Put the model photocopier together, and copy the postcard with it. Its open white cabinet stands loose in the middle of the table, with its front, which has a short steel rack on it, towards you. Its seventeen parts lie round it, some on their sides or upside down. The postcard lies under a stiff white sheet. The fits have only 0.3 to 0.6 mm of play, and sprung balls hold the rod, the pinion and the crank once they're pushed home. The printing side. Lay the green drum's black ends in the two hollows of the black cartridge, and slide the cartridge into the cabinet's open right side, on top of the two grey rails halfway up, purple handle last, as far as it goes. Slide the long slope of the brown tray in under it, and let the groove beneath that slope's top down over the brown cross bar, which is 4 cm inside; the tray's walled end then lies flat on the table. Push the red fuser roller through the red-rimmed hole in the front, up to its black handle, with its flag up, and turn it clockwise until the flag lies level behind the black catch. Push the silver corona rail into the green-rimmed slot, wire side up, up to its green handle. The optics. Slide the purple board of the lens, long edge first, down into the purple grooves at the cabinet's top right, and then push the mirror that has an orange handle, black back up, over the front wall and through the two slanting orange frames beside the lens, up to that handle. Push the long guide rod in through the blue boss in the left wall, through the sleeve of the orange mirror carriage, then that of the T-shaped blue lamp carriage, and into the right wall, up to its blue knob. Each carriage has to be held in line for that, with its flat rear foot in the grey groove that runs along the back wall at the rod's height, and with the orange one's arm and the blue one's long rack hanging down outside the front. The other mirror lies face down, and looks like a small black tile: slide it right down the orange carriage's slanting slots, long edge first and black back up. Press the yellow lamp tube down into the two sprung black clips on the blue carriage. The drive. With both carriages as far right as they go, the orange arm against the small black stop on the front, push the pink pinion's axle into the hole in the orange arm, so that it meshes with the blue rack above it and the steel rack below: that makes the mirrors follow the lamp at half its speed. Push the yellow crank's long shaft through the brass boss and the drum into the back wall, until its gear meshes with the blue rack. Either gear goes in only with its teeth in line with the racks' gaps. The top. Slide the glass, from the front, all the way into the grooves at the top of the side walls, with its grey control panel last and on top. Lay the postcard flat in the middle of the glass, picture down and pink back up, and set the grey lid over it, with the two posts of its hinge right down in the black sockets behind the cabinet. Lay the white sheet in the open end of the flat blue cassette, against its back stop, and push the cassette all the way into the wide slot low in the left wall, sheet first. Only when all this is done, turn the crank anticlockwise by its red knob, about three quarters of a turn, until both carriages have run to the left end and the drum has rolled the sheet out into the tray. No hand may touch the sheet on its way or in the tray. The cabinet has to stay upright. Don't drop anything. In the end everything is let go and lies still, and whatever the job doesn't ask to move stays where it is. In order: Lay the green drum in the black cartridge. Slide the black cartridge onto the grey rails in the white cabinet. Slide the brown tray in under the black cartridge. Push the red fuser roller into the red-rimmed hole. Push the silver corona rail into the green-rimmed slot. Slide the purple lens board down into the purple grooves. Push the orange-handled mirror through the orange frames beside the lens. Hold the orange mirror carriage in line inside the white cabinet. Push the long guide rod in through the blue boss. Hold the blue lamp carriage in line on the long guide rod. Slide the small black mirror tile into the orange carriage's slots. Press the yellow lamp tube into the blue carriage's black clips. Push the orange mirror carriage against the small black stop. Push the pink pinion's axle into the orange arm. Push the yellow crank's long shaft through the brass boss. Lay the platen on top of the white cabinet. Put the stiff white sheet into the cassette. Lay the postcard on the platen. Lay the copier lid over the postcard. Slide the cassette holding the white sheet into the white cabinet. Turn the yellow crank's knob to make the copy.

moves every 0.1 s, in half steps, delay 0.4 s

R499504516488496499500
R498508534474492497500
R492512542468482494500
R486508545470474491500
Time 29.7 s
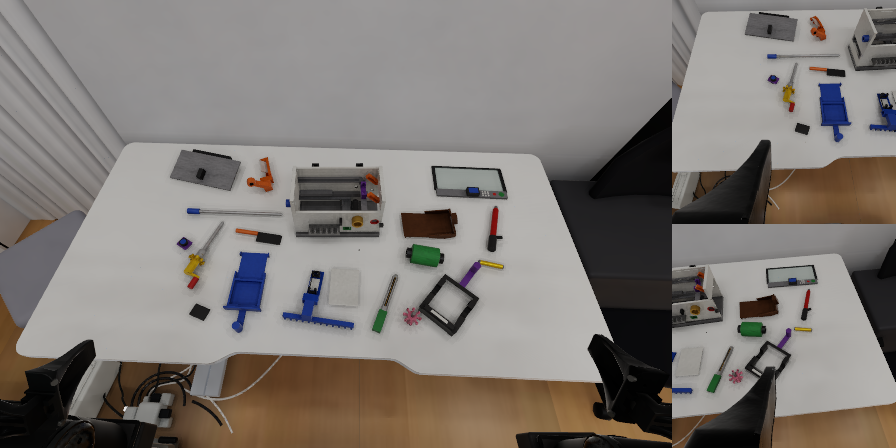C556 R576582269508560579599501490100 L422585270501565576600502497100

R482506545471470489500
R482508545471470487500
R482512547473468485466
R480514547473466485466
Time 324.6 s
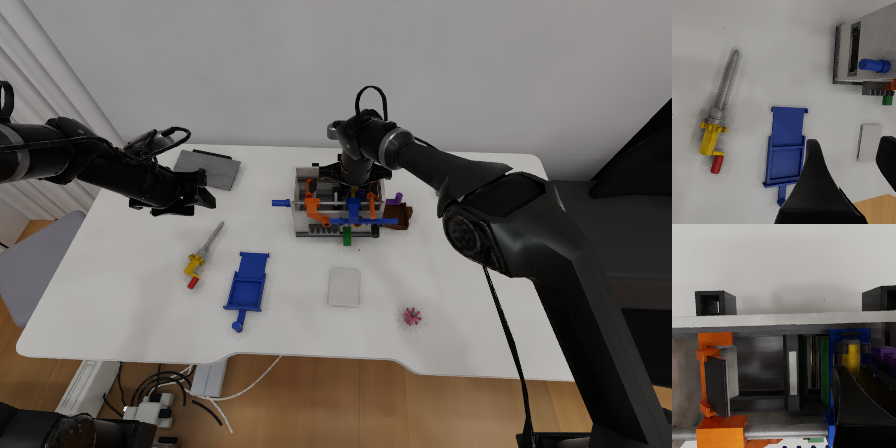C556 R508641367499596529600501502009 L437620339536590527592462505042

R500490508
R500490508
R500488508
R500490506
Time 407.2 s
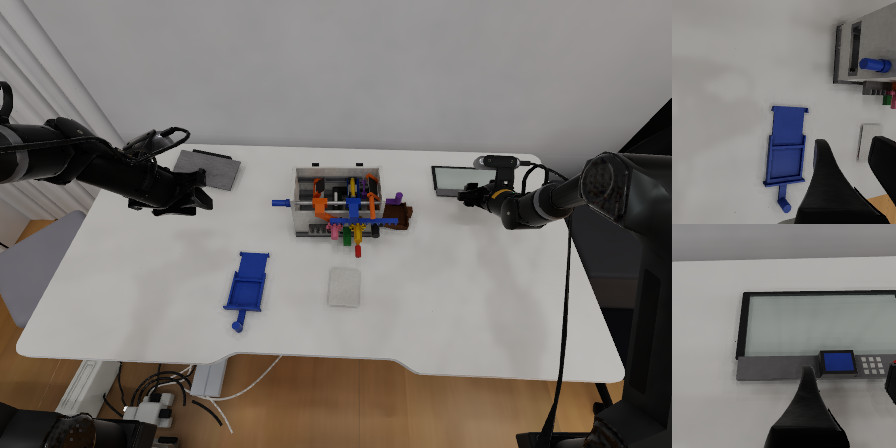C556 R586657380503565576600499497052 L437620338536590527592462505031

R504500504
hold
hold
hold
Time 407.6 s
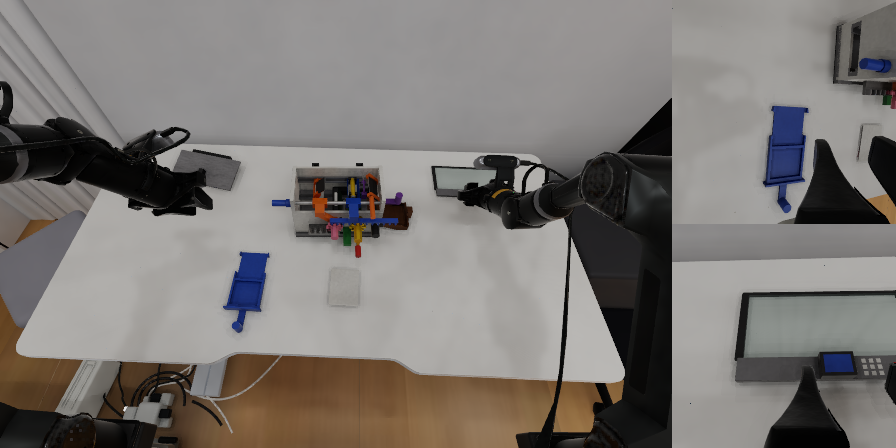C556 R586657380503565576600499497052 L437620338536590527592462505031

hold
hold
R500512508
R499522516502502500500
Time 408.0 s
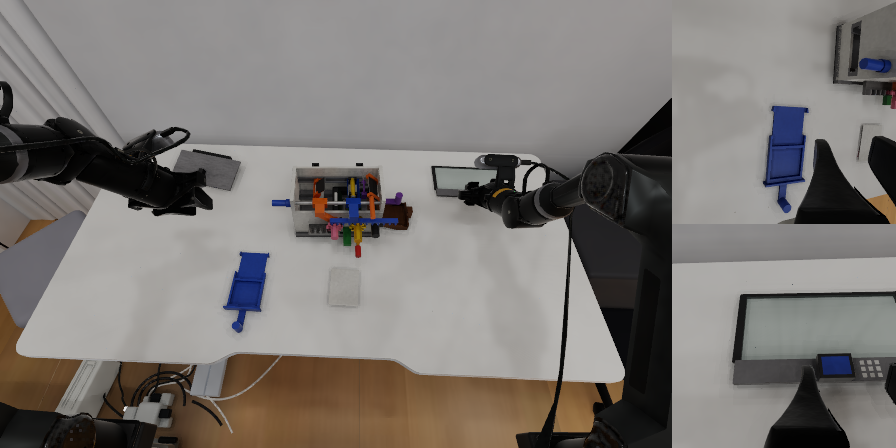C556 R587657380504565576600499496052 L437620338536590527592462505031

R499526518
R499522514
R497516512
R495512512
R495512512
R495514512
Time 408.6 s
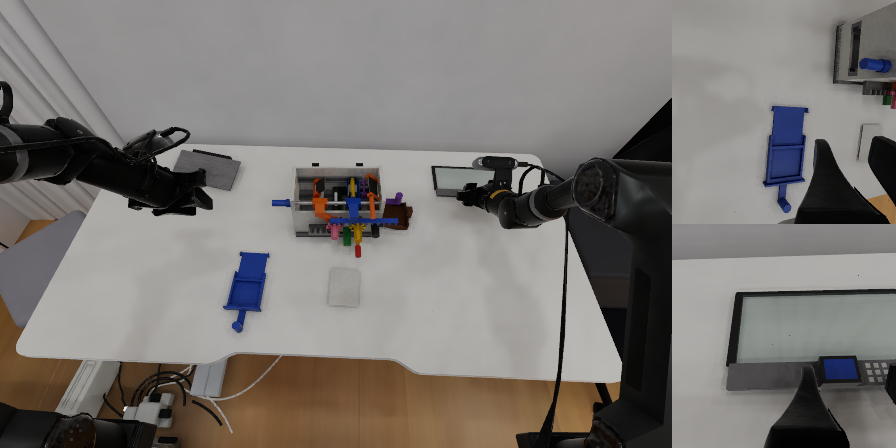C556 R587661382504564576600499496052 L437620338536590527592462505031

R492514510
R492512510
R492506506
R492502504
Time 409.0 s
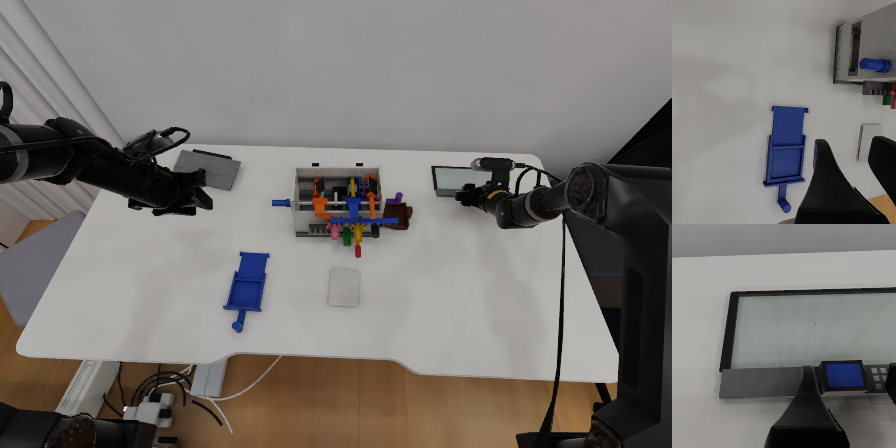C556 R588664385504564577600499496052 L437620338536590527592462505031

R492500502
R492500500
R494498500
R492498500
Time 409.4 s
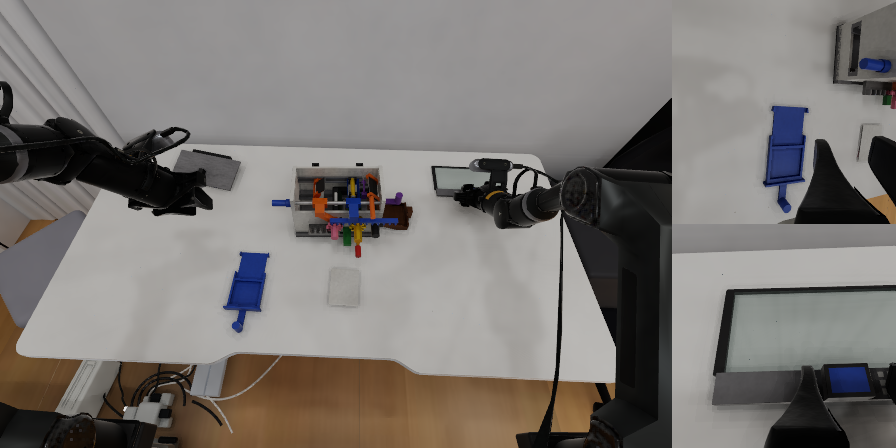C556 R588665385504564576600499495052 L437620338536590527592462505031

R494500500
R496498500
hold
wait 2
R502500500500500500460
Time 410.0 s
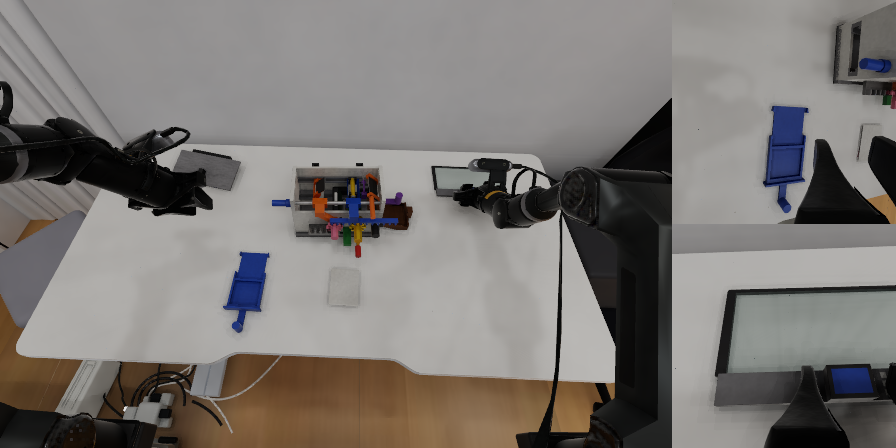C556 R587665386504564576600499496052 L437620338536590527592462505031

R502500500500500500460
R502500500500500500464
R500500500500500500471
R500500500500500500471
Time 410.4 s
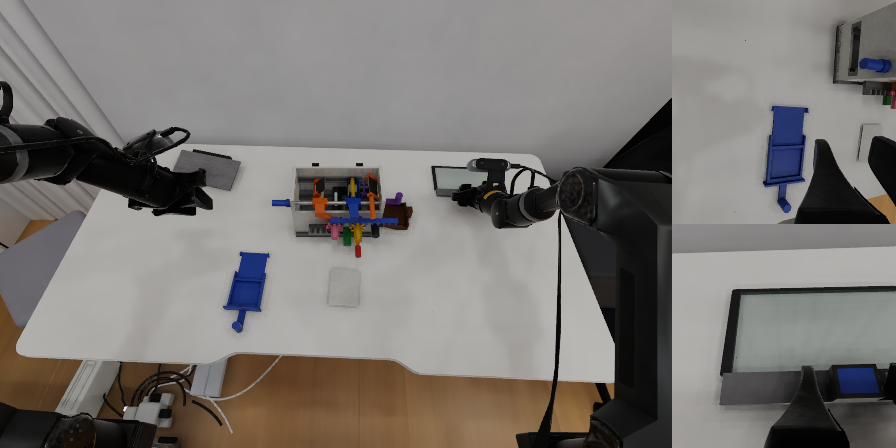C556 R586665386504564577600499496044 L437620338536590527592462505031

R500500500500500500471
hold
hold
hold
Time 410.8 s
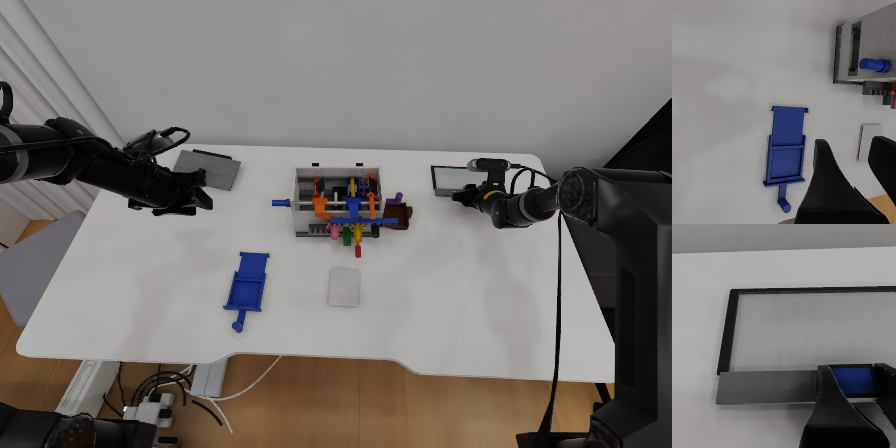C556 R587665386504564577600499496030 L437620338536590527592462505031

hold
R498466496
R496434494
R473406479
R453382474506500500490
R432374467510498502490
R420380462510496500490
R418386456508498500490
R420390452508498500490
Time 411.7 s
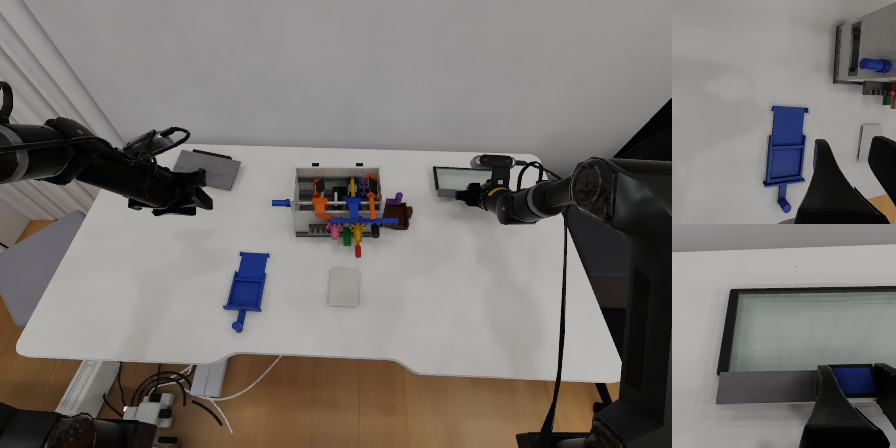C556 R585659381505568573600499495030 L437620338536590527592462505031

R419394448506500502490
R419398446506500502490
R426414451506500500490
R434428457506500500490
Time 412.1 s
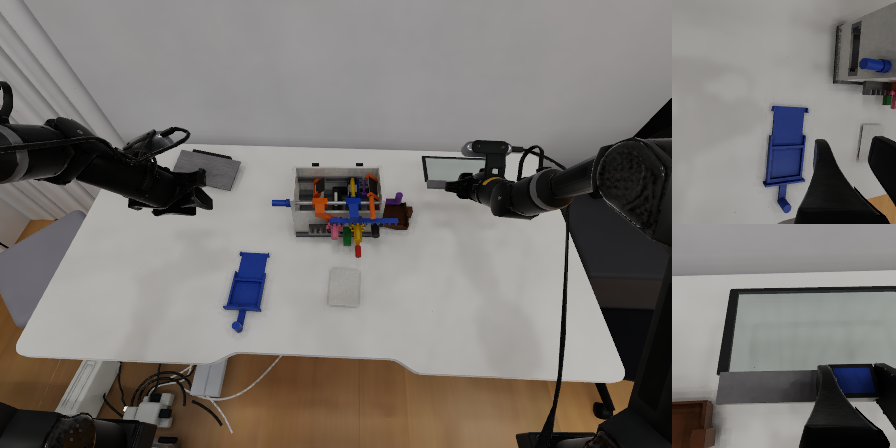C556 R571639372503567574600499497030 L437620338536590527592462505031

R440436459506500500490
R463454474
R463458474506500500490
R452458468506500500490
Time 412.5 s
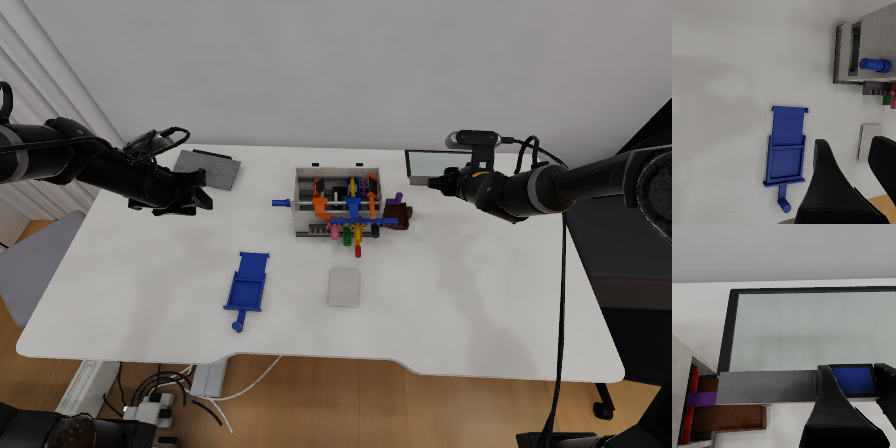C556 R559628364502567575600499498030 L437620338536590527592462505031

R444454461506500498490
R461460476508502498490
R461466474508502498490
R456470468508502500490
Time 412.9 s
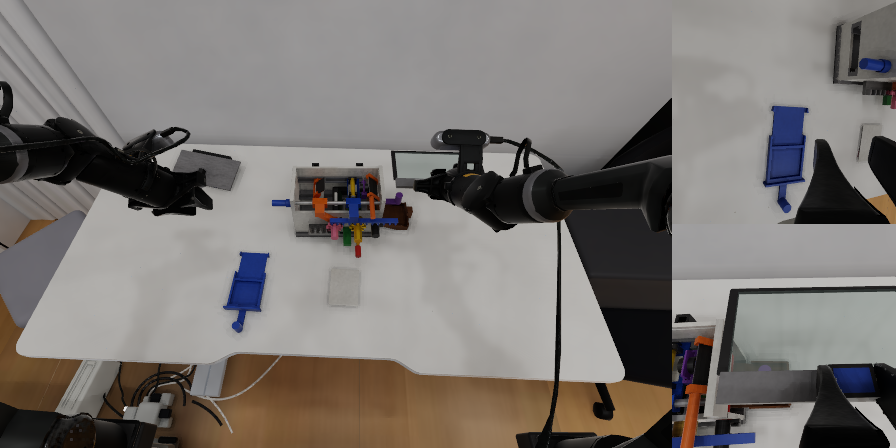C556 R550622357501567574600500499030 L437620338536590527592462505031

R446472459508502498490
R461476472506502498490
R461482472506502498490
R456488466506502500490
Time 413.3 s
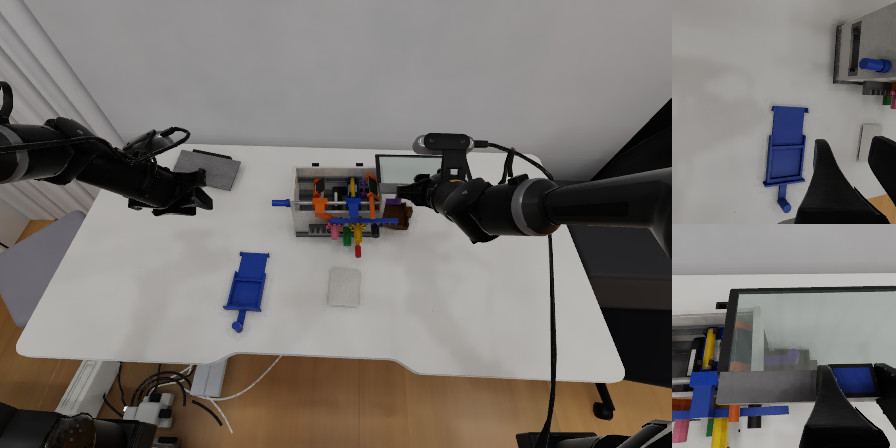C556 R540618350500567575600500500030 L437620338536590527592462505031

R446490459506502500490
R461492470506502500490
R461500470506502500490
R456510466506504498490
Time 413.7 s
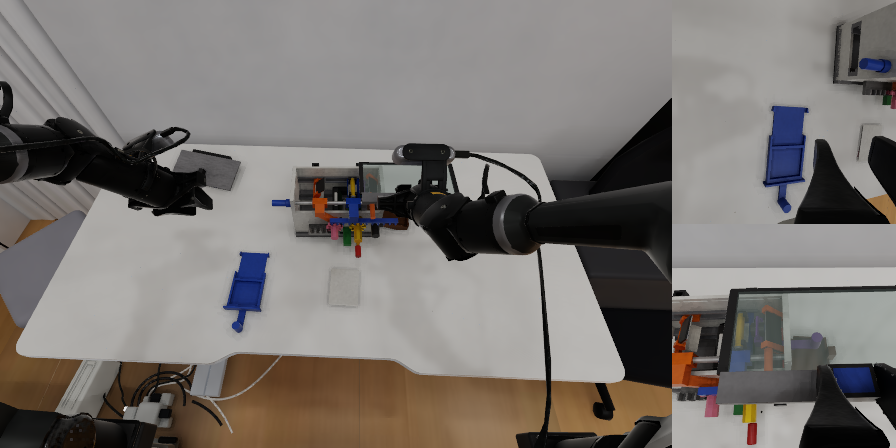C556 R532618344500566575600499501030 L437620338536590527592462505031

R448518458504504498490
R463510472
R461510476
R453512474506504502490
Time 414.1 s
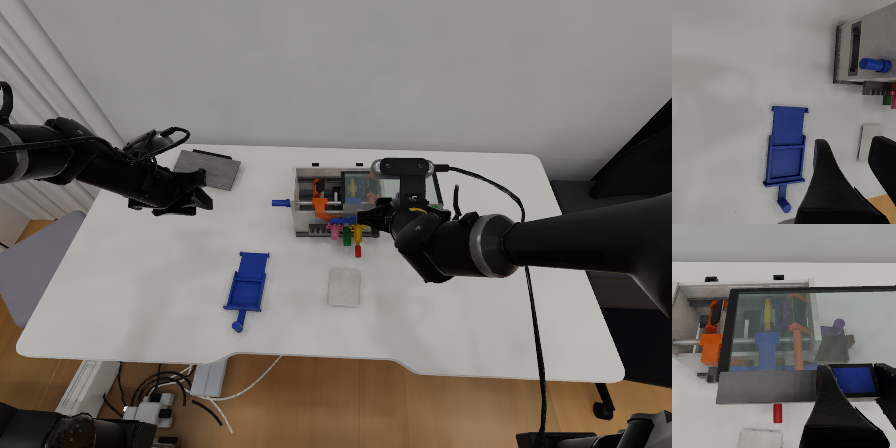C556 R524618338499566576600499502030 L437620338536590527592462505031

R442518467508504502490
R457510478506502502490
R459510480506502502490
R461510482506502502490
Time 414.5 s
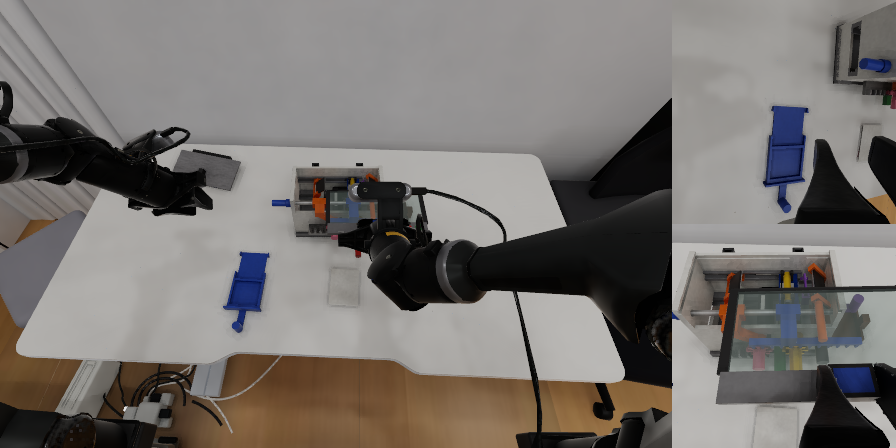C556 R517623331499567575600498503030 L437620338536590527592462505031

R463510484508504502490
R463508484506502502490
R469504489506504502490
R480498495506504502490
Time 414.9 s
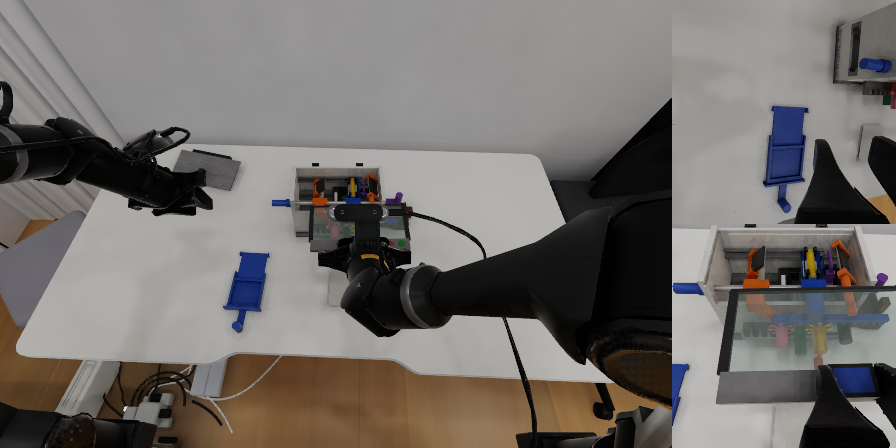C556 R509627325499567575600498503030 L437620338536590527592462505031

R486498507508504502490
R489498515508502502490
R487496519508502502490
R485494521508502502490
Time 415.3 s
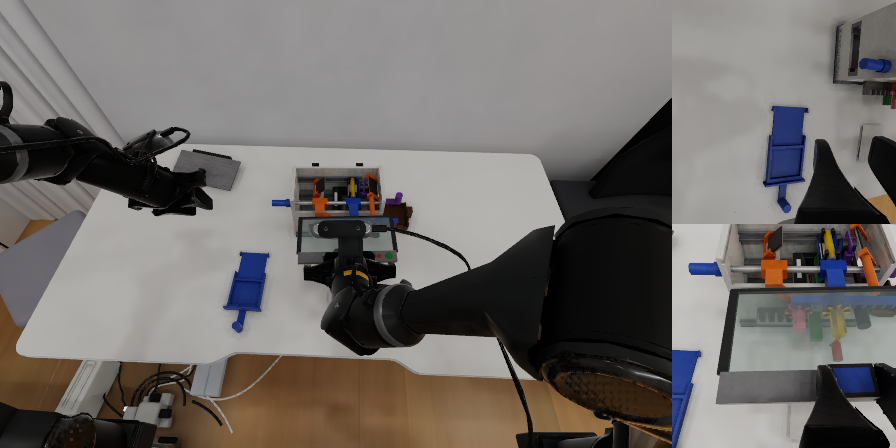C556 R504631321499567574600498504030 L437620338536590527592462505031

R485494523508500502490
R487496523508500502490
R491494518508500502490
R493490516506500502490
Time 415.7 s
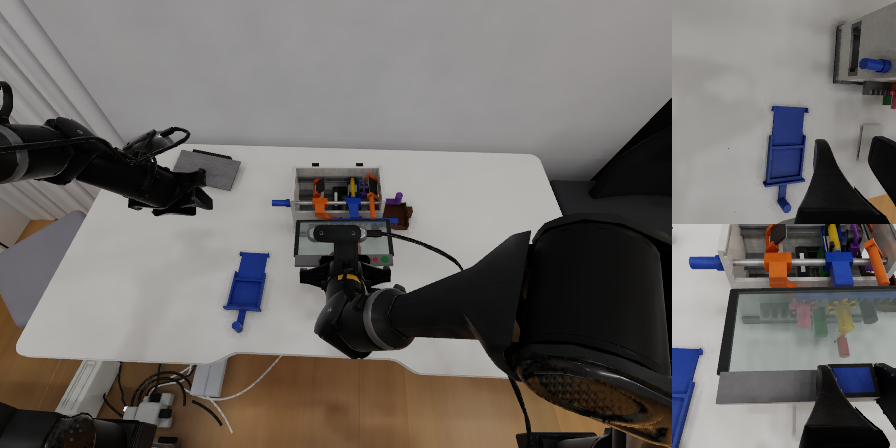C556 R502633321499567575600498503030 L437620338536590527592462505031

R495486514506502502490
R495486514506502500490
R497486512506500500490
R499488512
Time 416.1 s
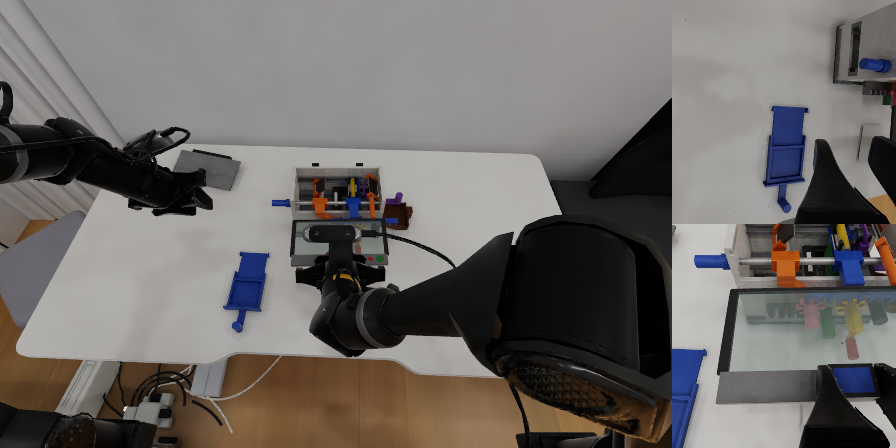C556 R500635322499566575600498503030 L437620338536590527592462505031

R500490510
R500490508
R498492506
R498496504
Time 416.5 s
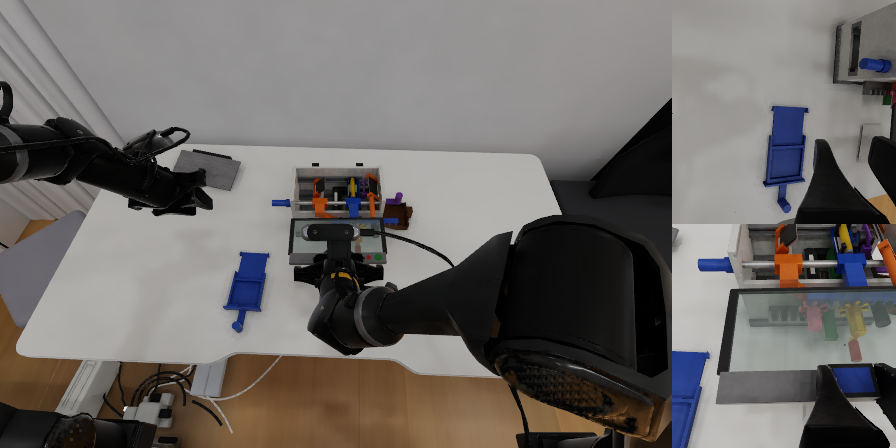C556 R500634322498566575600499503030 L437620338536590527592462505031

hold
hold
hold
hold
